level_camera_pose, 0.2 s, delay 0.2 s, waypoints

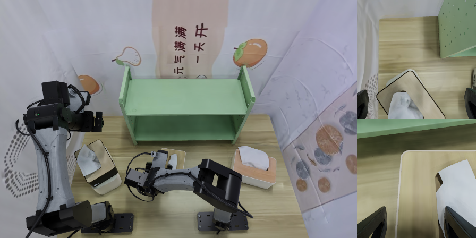R -63 872 351, 11 67 74, 99 -1 -15, 62. L -316 625 410, 0 86 51, 100 0 0, 98. Camera 951, 1 82 57, 100 -1 0
R484718338511567574599499485062 L421656352500586551600500500098

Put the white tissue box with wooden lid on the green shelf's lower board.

R485722338511568573599500485062
